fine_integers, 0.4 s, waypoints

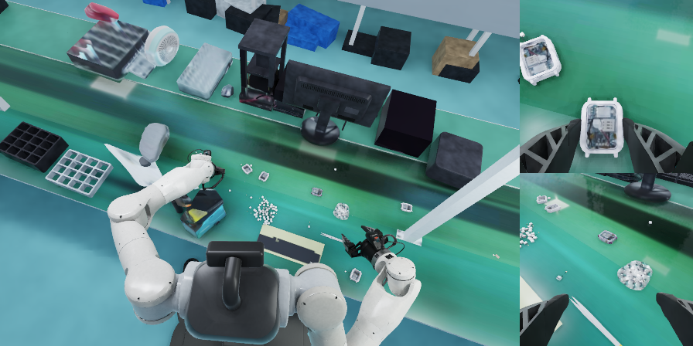R 254 -408 135, 75 30 -59, 39 -92 3, 82. L 578 168 13, 47 -2 -88, -6 -100 -1, 35. Camera -109 -44 1219, 49 -1 -87, 1 -100 2
25401,-40779,13473,-26080,-5527,-13364,8240,57762,16776,1340,30372,-902,7617,3461

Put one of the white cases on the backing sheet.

25401,-40779,13474,-26081,-5527,-13365,8240,57794,16659,1678,30397,-858,7581,0
